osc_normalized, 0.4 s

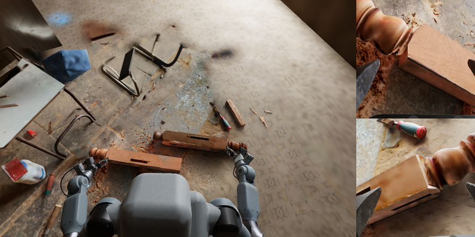R 434 -449 187, 72 0 -70, -36 -85 -37, 101. L 351 490 186, 67 -5 -74, 29 -90 32, 101. Camera 17 -46 1462, 47 0 -88, 0 -100 1

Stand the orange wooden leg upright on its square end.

[0.034, -0.185, -0.076, 0.221, 0.112, -0.344, -1.00, 0.110, 0.261, -0.067, -0.192, 0.147, 0.317, -1.00]
